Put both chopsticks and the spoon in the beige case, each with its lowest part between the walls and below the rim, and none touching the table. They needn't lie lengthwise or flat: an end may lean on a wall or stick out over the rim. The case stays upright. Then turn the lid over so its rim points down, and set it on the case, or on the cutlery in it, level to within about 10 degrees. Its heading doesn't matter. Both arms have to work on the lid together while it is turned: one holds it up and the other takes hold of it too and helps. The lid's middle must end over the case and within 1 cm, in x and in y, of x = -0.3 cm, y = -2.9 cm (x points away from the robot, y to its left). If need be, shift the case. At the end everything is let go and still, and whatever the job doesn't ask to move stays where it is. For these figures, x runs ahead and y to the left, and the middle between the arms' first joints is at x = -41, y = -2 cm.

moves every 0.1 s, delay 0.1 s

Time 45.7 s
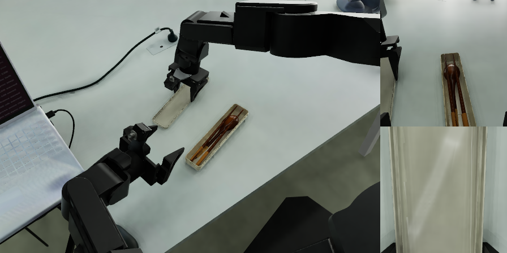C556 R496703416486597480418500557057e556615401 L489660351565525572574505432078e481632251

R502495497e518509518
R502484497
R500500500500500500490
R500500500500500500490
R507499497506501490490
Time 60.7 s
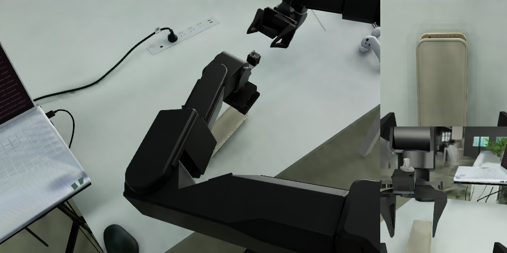C556 R546656428435487425425497566073e630623433 L529680390516597520578500438070e484625312

L497495501
L496495501
L498496501
hold
hold
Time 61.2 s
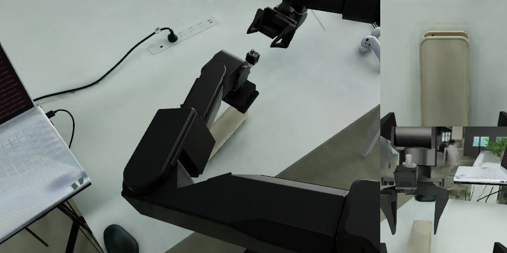C556 R546656428435487425425497566073e630623433 L528679390516597520578500438070e484624311

hold
hold
hold
hold
hold
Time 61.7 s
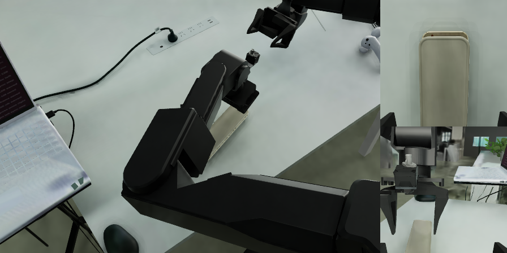C556 R546656428435487425425497566073e630623433 L528679390516597520578500438070e484624311

hold
hold
hold
hold
hold
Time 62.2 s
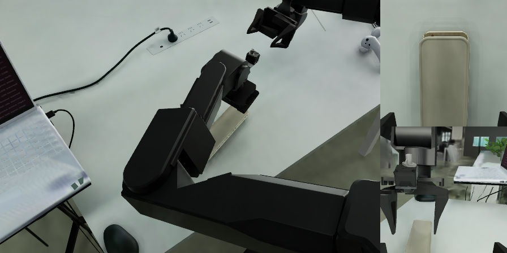C556 R546656428435487425425497566073e630623433 L528679390516597520578500438070e484624311

done
